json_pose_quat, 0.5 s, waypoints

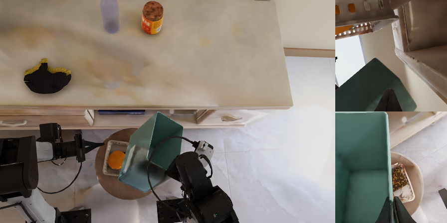R 174 -178 443, 54 6 -84, -46 -81 -35, 3. L 263 78 250, 11 -97 -23, 98 7 16, 0. Camera 129 -26 1211, 25 -16 -96, -9 -99 14
{"right": {"position": [0.174, -0.178, 0.443], "rotation": [0.112, -0.917, 0.283, -0.257], "gripper": 0.003}, "left": {"position": [0.263, 0.078, 0.250], "rotation": [0.495, 0.569, 0.540, -0.375], "gripper": 0.000}}

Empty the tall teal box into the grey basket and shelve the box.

{"right": {"position": [0.178, -0.238, 0.424], "rotation": [0.085, -0.937, 0.181, -0.285], "gripper": 0.000}}
